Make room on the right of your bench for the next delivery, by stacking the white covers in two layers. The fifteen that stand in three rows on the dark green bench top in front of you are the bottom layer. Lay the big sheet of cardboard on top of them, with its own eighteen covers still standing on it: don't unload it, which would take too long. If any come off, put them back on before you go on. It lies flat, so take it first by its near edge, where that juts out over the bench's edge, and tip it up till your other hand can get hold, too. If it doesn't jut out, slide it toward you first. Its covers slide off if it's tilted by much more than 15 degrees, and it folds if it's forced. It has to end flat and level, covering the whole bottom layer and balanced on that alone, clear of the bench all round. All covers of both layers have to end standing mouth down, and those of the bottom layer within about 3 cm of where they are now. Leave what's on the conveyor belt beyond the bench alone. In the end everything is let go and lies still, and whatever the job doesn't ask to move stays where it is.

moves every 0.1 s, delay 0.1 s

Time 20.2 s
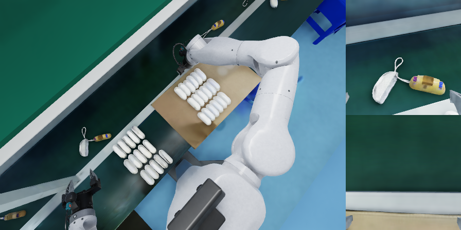C578 R522713367480596521570499572082e588610314 L409678224456554571586501552083e471620111

R523448490513502516500
R517470494508502509500
R507489499502502503500
R499496502
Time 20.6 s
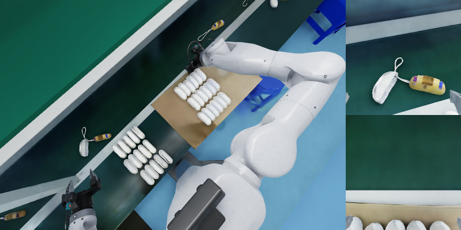C578 R529698364467588534571500571082e608608301 L409678224456554571586501552083e471620111

R498496502
R498497502
R498497502
R499498501
